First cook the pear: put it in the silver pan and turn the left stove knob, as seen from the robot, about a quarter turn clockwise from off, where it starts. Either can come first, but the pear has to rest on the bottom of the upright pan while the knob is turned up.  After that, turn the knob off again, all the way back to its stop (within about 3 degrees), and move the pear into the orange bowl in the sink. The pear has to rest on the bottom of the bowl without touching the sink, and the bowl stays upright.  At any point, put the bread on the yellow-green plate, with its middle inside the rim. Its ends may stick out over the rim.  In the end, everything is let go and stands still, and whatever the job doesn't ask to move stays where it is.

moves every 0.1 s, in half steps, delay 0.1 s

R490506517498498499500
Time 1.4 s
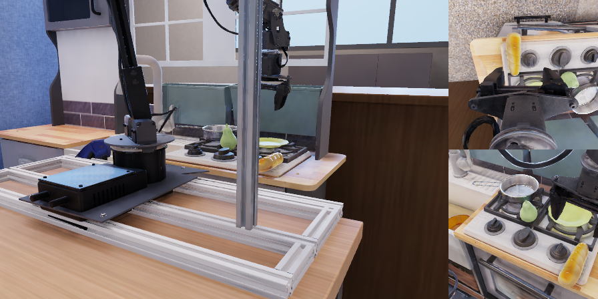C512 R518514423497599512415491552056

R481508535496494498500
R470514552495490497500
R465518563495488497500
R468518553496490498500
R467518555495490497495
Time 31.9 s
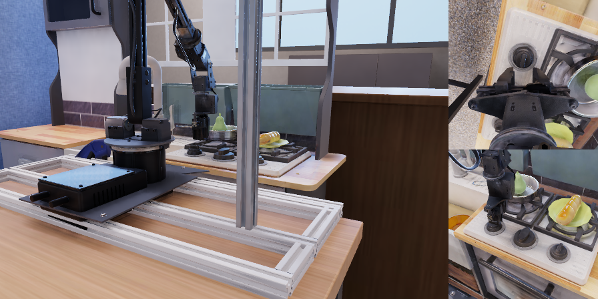C512 R484535451500600499527501596027

R486516502502524501500
R486516502500522500500
R489516499500512500500
R496514500
R499518497
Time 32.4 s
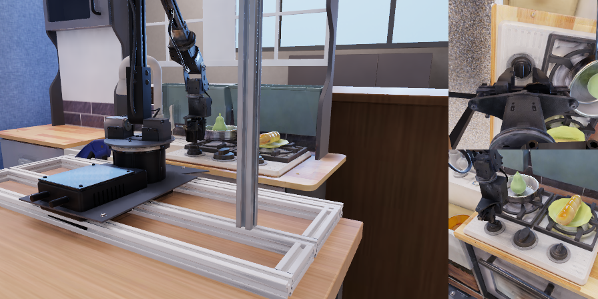C512 R482538452501600502538497593027

R498518499
R498518499
R499512497
R497506496497500501494
R498504499497502501494
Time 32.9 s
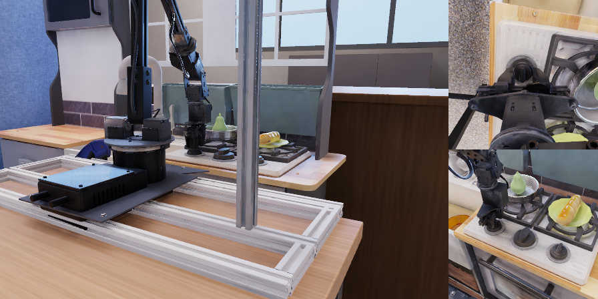C512 R482540452501600502538498593023

R498502499497500501488
R498502499499500502489
R498502499499500502491
R500500500500502500493
R498502499499502502495
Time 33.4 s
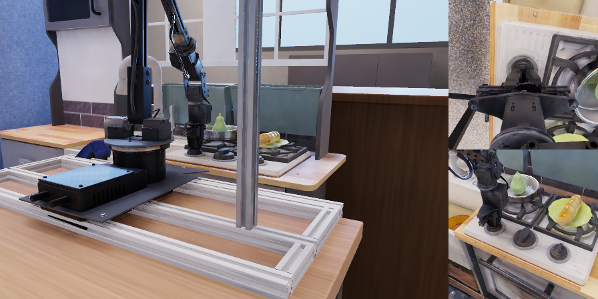C512 R482541452501600501538498593008

R499500502500500500495
R500500500500500500495
R500500500500500500495
R500500500500500500504
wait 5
R500500500500462500500
R500500500500424500500
R498500499500412500500
R500500500500410500500
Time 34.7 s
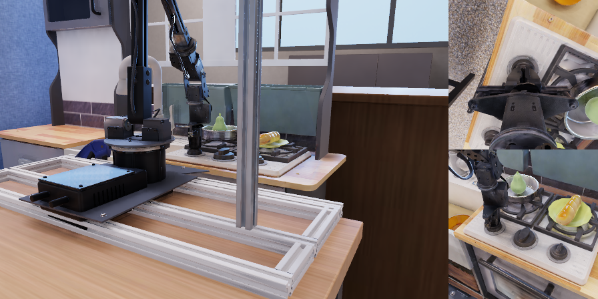C512 R482541452501600502496498600008

R500500500498410499500
R499500497498412499500
R500500500500412500500
R499500497498410499500
R499500497498410499500
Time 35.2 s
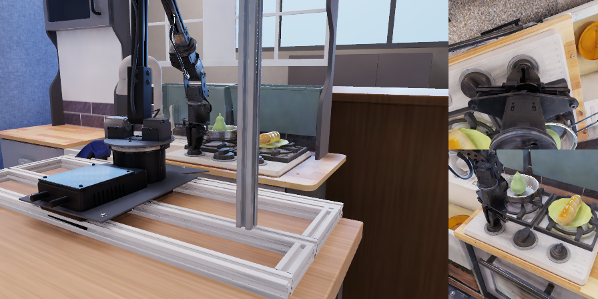C512 R482541452501600502418499557008

R499502497498412499500
R501496498498450499500
R502492496498486499500
R499484497498490499521
R500476496498490499521
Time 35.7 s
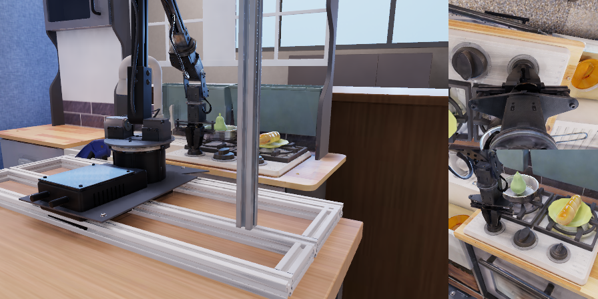C512 R481541451500600500405500531014

R501482498500496500514
R502488501
R502492501
R503494499
R503494499
R503492499
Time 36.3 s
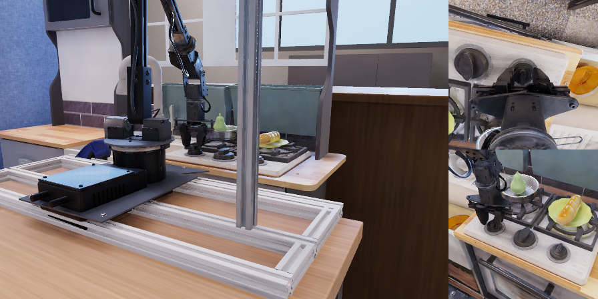C512 R481539451499600499405500530028

R502494501
hold
hold
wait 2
R503480504
R505460507
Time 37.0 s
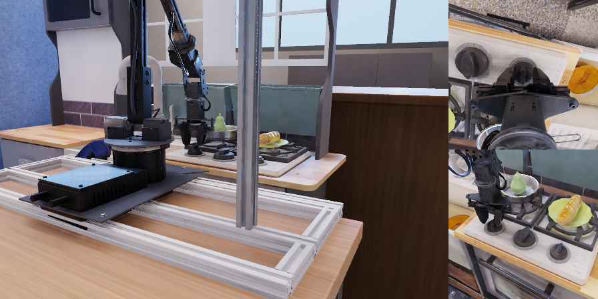C512 R481538451499600498404500530028

R519458529501500498508
R530464548501500498508
R529474545
R532478544498502499506
R535478548497502501506
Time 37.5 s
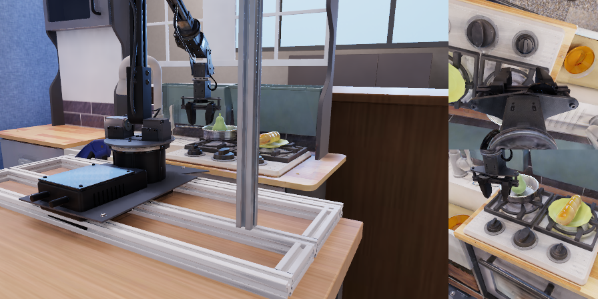C512 R486526461500600501404500528038

R533480547
R530484539497502501507
R524486534497500501506
R523488531
R520494523
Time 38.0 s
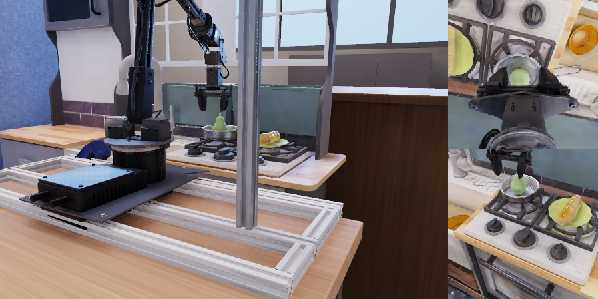C512 R492520471500600502404500528046

R516498519
R510500511
R510508507
R508516506
R510520507
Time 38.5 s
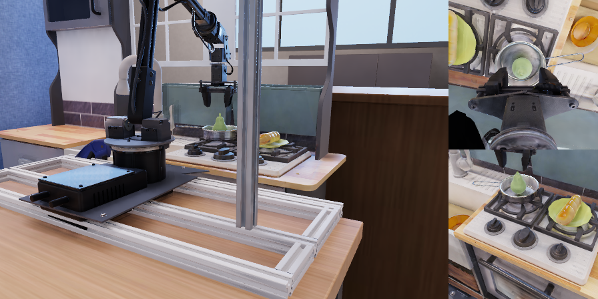C512 R494519474500600501404500528046

R510520507
R509518509
R507516508
R506512505
R505508503
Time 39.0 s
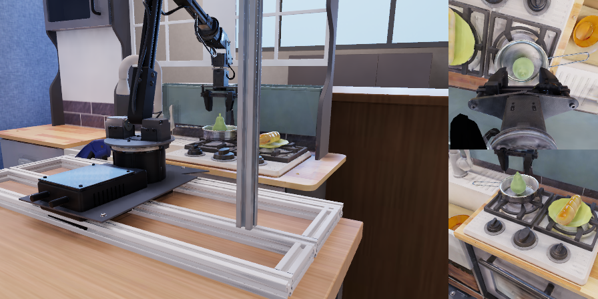C512 R495522475499600499404499528046

R505506503
R505508503
R504506502
hold
hold
hold
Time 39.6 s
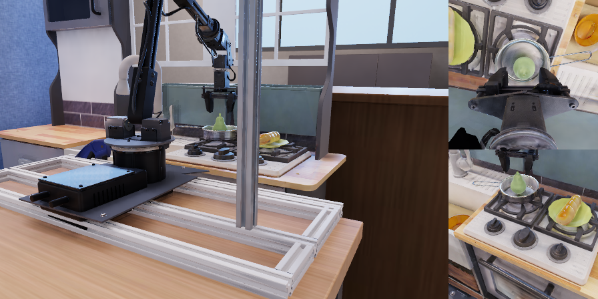C512 R496523476500600500404500529046

R502512501
R500522500
R500524500
R498512499
R497514496
R499514497
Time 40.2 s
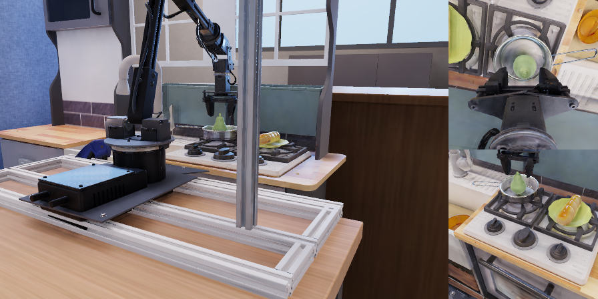C512 R496525477500600502404500529046

R497518496
R497520496
R498518495
R497512496497500501494
R497506496498500499494
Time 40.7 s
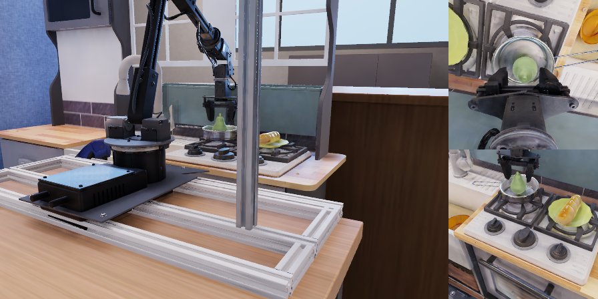C512 R496529477500600501404500529044

R497504496500500500488
R496502498499500502488
R497500496499500502488
R497502496499500502488
R496500498497500501488
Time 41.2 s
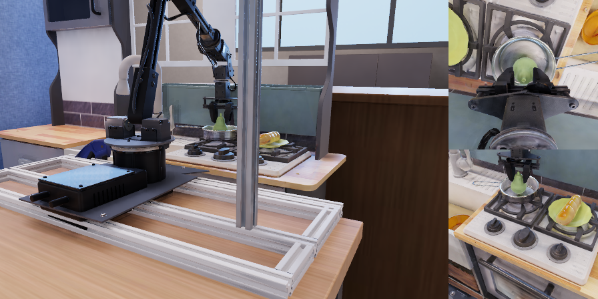C512 R496529477501600501404500529023

R496500498497500501488
R498500499500500500488
R498500499500500500489
R497500501500500500490
R500500500500500500494
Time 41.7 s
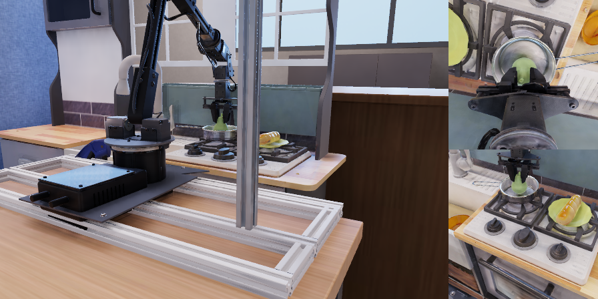C512 R496529477501600501404500529019

R501500498500500500494
R500500500500500500494
R500500500500500500504
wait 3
R500474500
R500450500
R497424501
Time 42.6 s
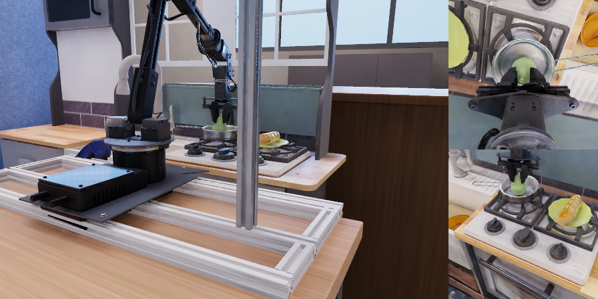C512 R496526475499600497404500528019

R495404506
R466434506
R441476503
R433498501
R433510501
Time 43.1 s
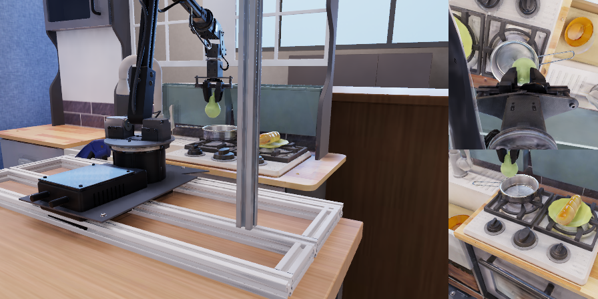C512 R487517475499600498404500528020

R433518501
R429522499
R454510503
R454510503
R442516501
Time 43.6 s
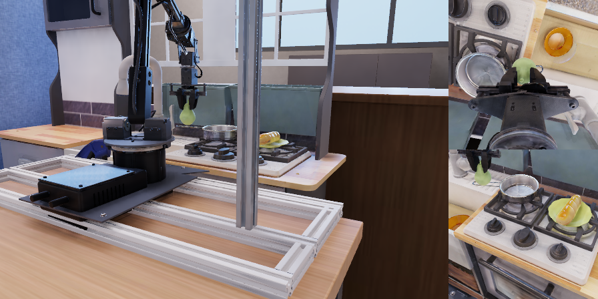C512 R474521475500600498404500529020

R429522499
R451512501
R455516501
R444526502
R434534499
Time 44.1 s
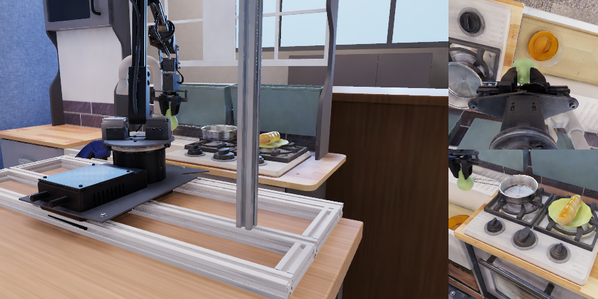C512 R461525475500600501404500529020

R443542499
R462550500
R475546501
R480536499
R487522500
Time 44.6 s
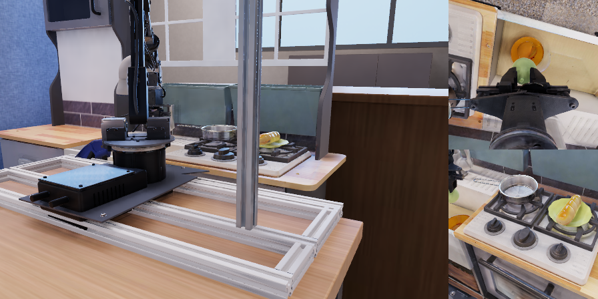C512 R452535475500600501404500528020

R493520501
R496520503
R497522501
R496518500
R497516501
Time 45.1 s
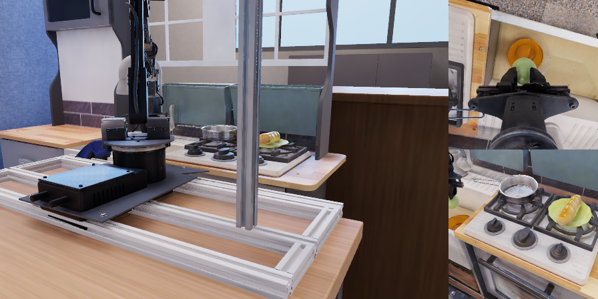C512 R451539475500600501404500528020

R496516503
R496518503
R496514500
R496508500
R496502503
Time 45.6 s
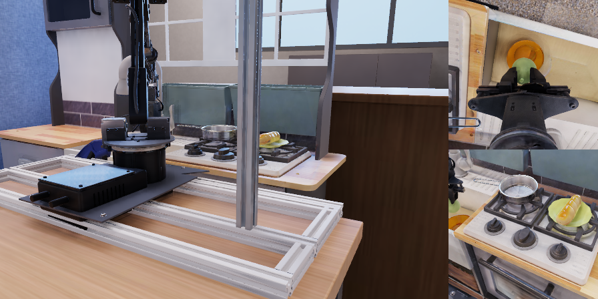C512 R451542475500600500404500527020

R496502503
R496502503
hold
hold
hold
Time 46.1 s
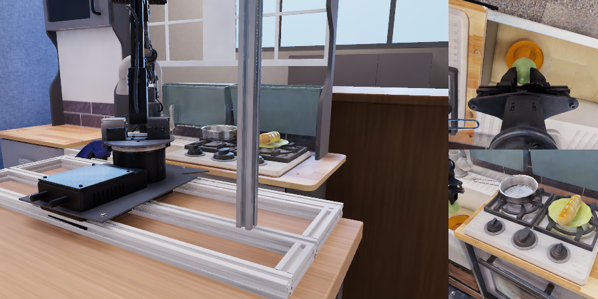C512 R450543476500600501404500528020

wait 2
R500522500
R500546500
R500556496
R499548493
R501538494
R500526496
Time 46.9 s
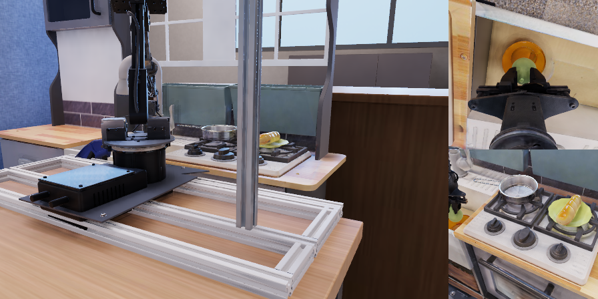C512 R450553476500600502404500528020

R500522496
R500520496
R500518496
R502518496
R501518498
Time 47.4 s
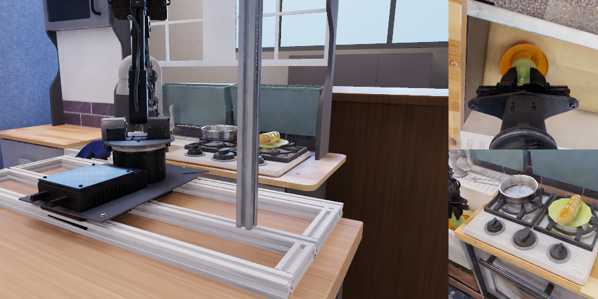C512 R450558476500600502404500528020

R499518497
R500514496
R498506499499502502527
R498502499500500500527
R501500498500500500517
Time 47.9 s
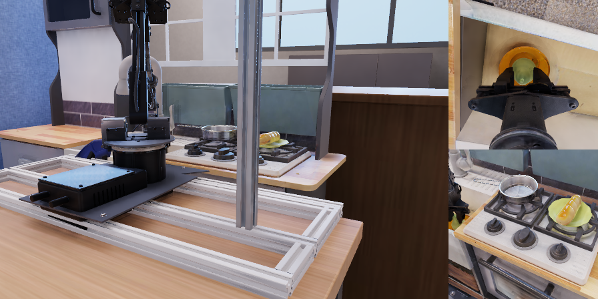C512 R450560476500600501404500528043

hold
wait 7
R500478500
R499454502
R501428498
R499408502
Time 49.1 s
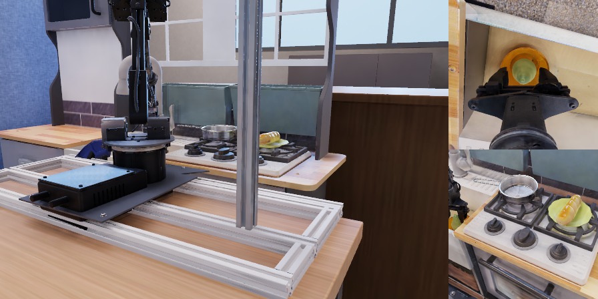C512 R450555475500600500404500528045

R499402502
R501402503
R500414504
R499424506
R500458504
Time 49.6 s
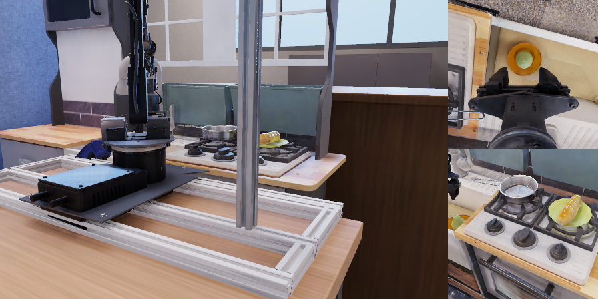C512 R450534474500600499404500528045

R500480504
R501492503
R501492503
R502494501
R500494500
R502496501
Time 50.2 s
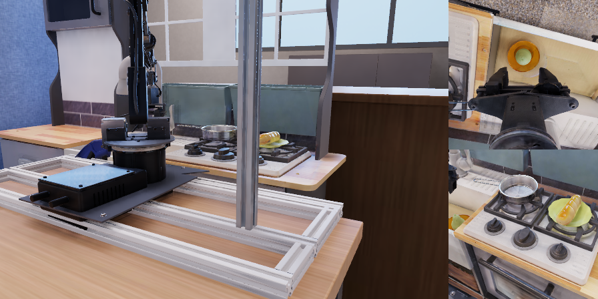C512 R450533474500600499404500528045

R502494501
R500498500
hold
hold
hold
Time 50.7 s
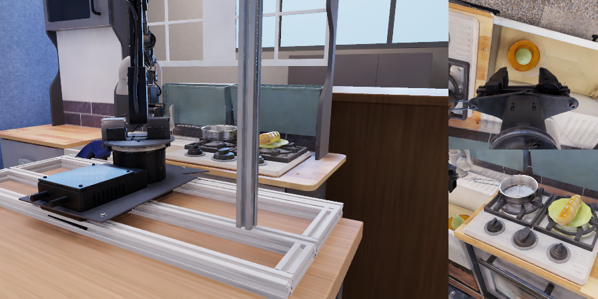C512 R450532474500600499404500528045

hold
hold
hold
hold
hold
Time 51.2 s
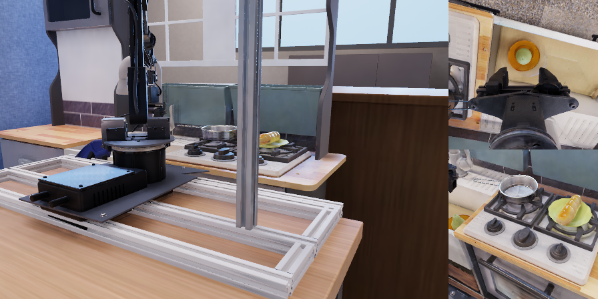C512 R450532474500600499404500528045

hold
hold
hold
hold
hold
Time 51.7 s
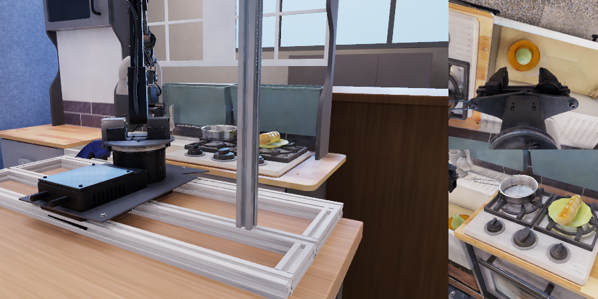C512 R450532474500600499404500528045

done
